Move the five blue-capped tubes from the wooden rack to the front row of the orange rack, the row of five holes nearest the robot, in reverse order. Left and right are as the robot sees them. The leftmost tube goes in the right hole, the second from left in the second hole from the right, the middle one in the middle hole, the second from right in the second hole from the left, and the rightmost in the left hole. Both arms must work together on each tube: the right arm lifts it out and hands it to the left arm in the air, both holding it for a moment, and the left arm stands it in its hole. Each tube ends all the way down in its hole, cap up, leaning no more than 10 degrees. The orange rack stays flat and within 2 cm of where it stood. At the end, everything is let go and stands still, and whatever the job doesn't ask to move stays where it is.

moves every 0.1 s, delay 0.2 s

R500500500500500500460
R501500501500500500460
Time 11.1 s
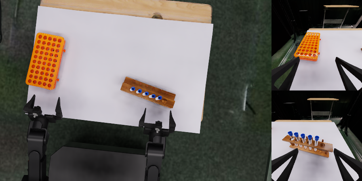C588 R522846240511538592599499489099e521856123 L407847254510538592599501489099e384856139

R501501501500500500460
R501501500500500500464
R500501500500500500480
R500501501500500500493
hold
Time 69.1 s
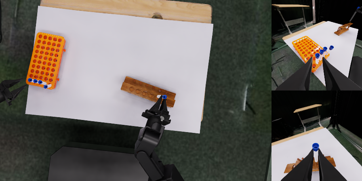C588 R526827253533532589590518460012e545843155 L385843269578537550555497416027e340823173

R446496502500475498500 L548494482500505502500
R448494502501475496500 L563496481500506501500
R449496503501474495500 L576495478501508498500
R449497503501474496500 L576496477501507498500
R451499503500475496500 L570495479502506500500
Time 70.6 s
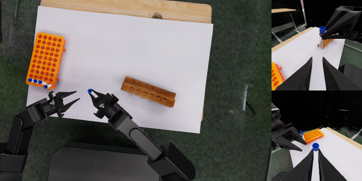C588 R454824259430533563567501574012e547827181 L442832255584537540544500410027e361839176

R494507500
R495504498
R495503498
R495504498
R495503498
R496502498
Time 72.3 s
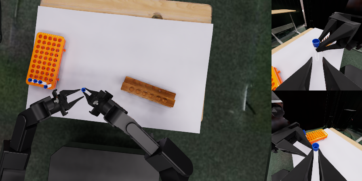C588 R449825260426534558562500579012e544825185 L447831257584537540543500410027e364839179

L507504505
L503503503
L500503503499500499480
L500503502499500499480
L500503502498499500491
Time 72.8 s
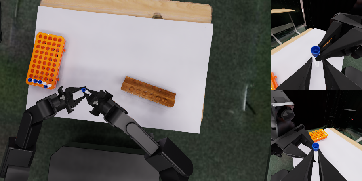C588 R449825260426534558562500578012e544825185 L452831259584537540543500410022e368840182

hold
hold
hold
L501501500500500499504
L500501501
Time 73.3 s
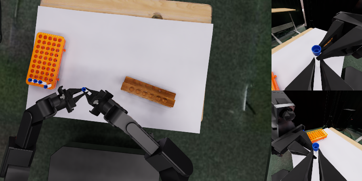C588 R449826260426534558562500578012e544825185 L451832260584537540544499410012e368840182

L500501501
hold
R500499499500500500514
R500499500500500500510
R499499499500499500507
R498498497
R498498497
R498498497
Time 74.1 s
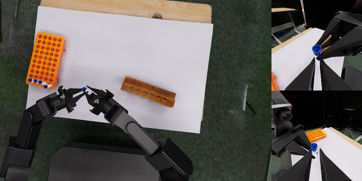C588 R450826261427535559563501577020e544825185 L451833260584537540544499410012e368840182

R508495492
R518493487
R529489478 L489500502
R539492473 L475500504500498501500
R545493477501503501508 L453501509500495502500
R544491480502503500508 L435500514500493503500
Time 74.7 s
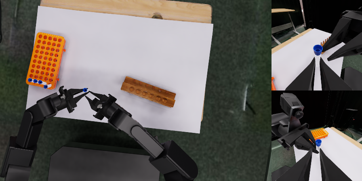C588 R454825254425535556560501580020e550824181 L452832259585536539543498410011e368839182

R533489485502502501505 L424504516499492504500
R526491490 L423506514499493504500
R516492497 L421506515499492504500
R512493500 L420505516498491504500
R510492503 L422503515498492503500
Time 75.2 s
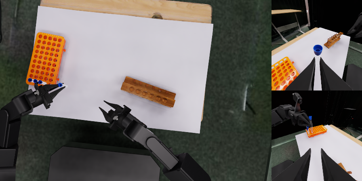C588 R467825245425535556560501580027e561823170 L426830265581536545549499413011e354833178

R510493503 L424501514499492503500
R510493504 L431499514499492503500
R510493504 L439498512499493503500
R508495502 L455502510500495502500
R505498501 L464506509500496501500
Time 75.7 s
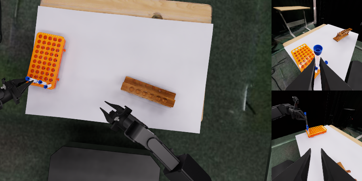C588 R468824245425534557560501580027e562823169 L395831271576540552557499418011e341824175

R502499500 L477522504500498502500
L485532502
L493533500
L500533498
L500529496
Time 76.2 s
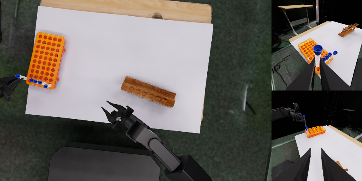C588 R469823246426534558561500579027e563823168 L385840274573540555560502420011e340822175

L497523496
L494512497
L495505497
L495503497
L495502498
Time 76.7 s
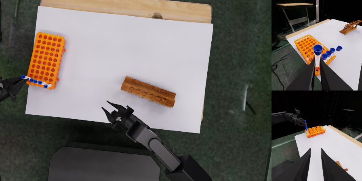C588 R469823246426534558561500579027e563823168 L386849274574540555560500420011e343826175

L495503498
L495503497
L495503497
L496501498
L497499500
L498498501
L499499501
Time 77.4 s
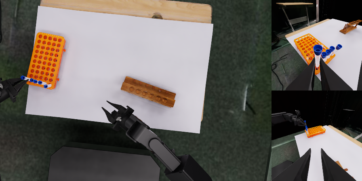C588 R469823246426534558561500579027e563823168 L386850273573540555560500420011e343826174

L499499500
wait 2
L498502500500499499500
L498505500
L498507499
L499509499
L500510498
L500510499
L500511498
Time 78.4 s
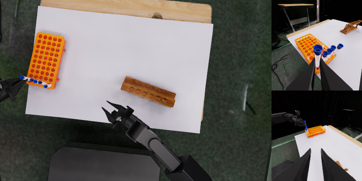C588 R469823246426534558561500579027e563823168 L385851274573539556561500420011e343826174

L501511498
L503510498
L504511497
L505512497
L505513497
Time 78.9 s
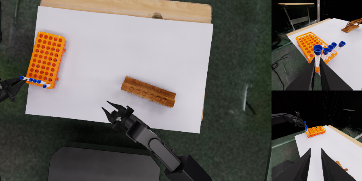C588 R469823246426534558561500579027e563823168 L383854274573539556561501421011e343826174

L505513498
L506513498
L506513499
L507512499
L507512499
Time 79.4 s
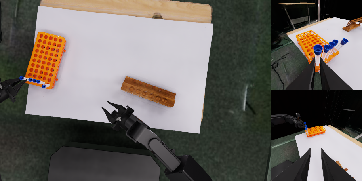C588 R469823246426534558561500579027e563823168 L383857274572539557562501421011e343826174

L507512499
L508510499
L508507499
L508504500
L508504500
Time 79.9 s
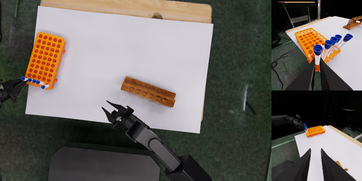C588 R469823246426534558561500579027e563823168 L382861273572540557562500421011e344827174

L508503500
L506501500
L504499501
L503499501
L503500501
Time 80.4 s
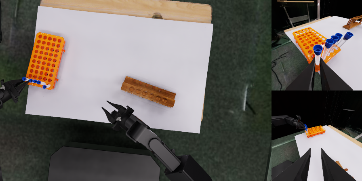C588 R469823246426534558561500579027e563823168 L383862273573540556561499421011e344827175

L501500500
hold
hold
hold
L500500500500500499518
L500500500499500499518
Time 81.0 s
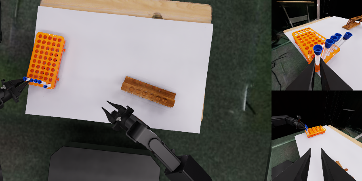C588 R469823246426534558561500579027e563823168 L384862273573539556561499421011e344827175

L499500500499499500512
L500497501
L500497501
hold
hold
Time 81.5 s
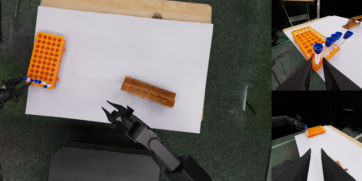C588 R469823246426534558561500579027e563823168 L384862273573540555561498421027e345827175

L491496500
L483492500
L478488497
L473483494
L476473492
L484466490
L488461488
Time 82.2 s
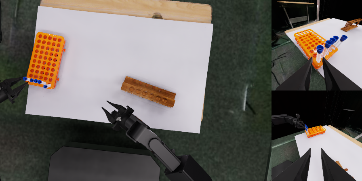C588 R469823246426534558561500579027e563823168 L381857272574538555561496421027e342825174

L486458487502500503500
L478467483502500504500
L473475480501500503500
L474488482
L478495486499499503500
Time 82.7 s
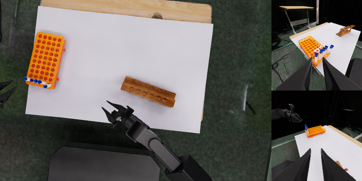C588 R469823246426534558561500579027e563823168 L376838266575537555560497420027e335821167

L487498492
L491500495
L493499497
L493499498
L493499498
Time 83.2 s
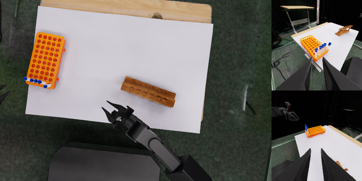C588 R469823246426534558561500579027e563823168 L371836262574538555561497421027e331817163

L494499498
L497500499
hold
hold
hold
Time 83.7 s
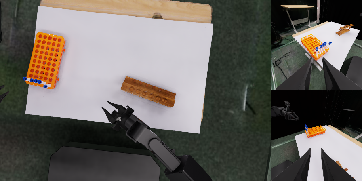C588 R469823246426534558561500579027e563823168 L370836262573539556561498421027e331817161

L511503499501492501482
L522505497501483501482
L542507487502481499491
L555506486503480497500
L556500486504479496500
L552495488505478497500
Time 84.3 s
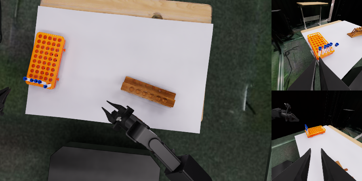C588 R469823246426534558561500579027e563823168 L374840262552543574582500442007e337827152

L551495489505478497500
L552498489504478496500
L554500489502479496500
L554502491502479496500
L545508498502486496500
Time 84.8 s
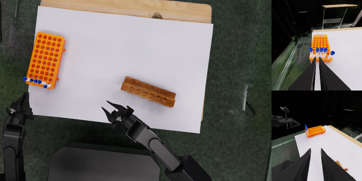C588 R469823246426534558561500579027e563823168 L390841258511539592599504487008e366850143

L537518505501494494500
L514522510499497498500
L506527511497499499500
L504515509
L506507506e500500506
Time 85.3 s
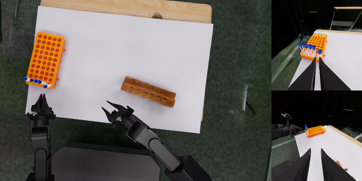C588 R469823246426534558561500579027e563823168 L403847257494536593600502506008e389857141

L506500505
L507499505
L506499505
L506499505
L505500504
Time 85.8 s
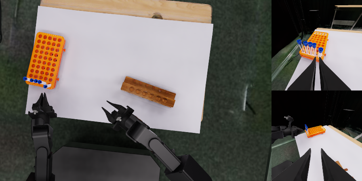C588 R469823246426534558561500579027e563823168 L403850258493537592600501507008e389857141

L503501501
hold
hold
hold
hold
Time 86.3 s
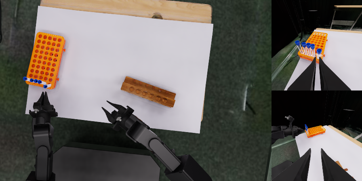C588 R469823246426534558561500579027e563823168 L404850259493537593600501507008e390857143

L500500506
L499500512
L499500513
L499500510
L498502508
L498502508
L497501509
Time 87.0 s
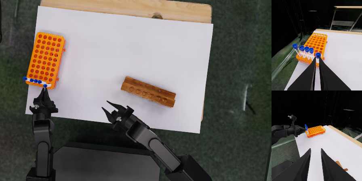C588 R469823246426534558561500579027e563823168 L404850263494537593600500507008e390857147

L496501508
L496501505
L495501502
L495501500
L495501500
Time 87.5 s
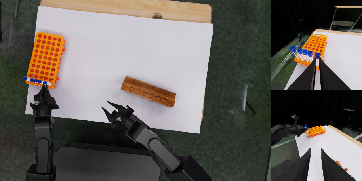C588 R469823246426534558561500579027e563823168 L405850266494537593600500507008e390856150

L498499491
L501498482
L502491473
L502487468
L504477473e495500482
L505471478e495500490
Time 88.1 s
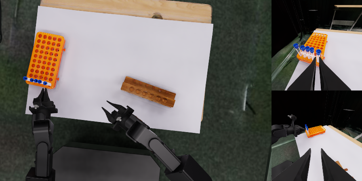C588 R469823246426534558561500579027e563823168 L404849262494538592600501507008e390857147

L504473484503502500500
L500481486
L499492490
L500497493
L500499494
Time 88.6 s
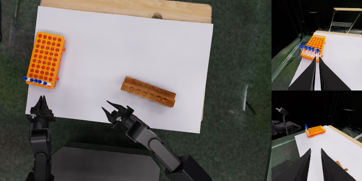C588 R469823246426534558561500579027e563823168 L405839254494537593600500506008e388856143

L500500494
L500500495
L501500496
L501499498
hold
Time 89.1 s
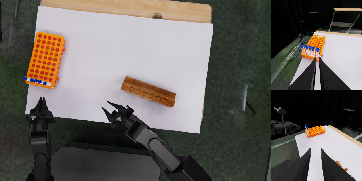C588 R469823246426534558561500579027e563823168 L405839253494537593600500506008e388856142

hold
hold
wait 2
L499500500500500501520
L500500500500500500520
L500500500500500500512
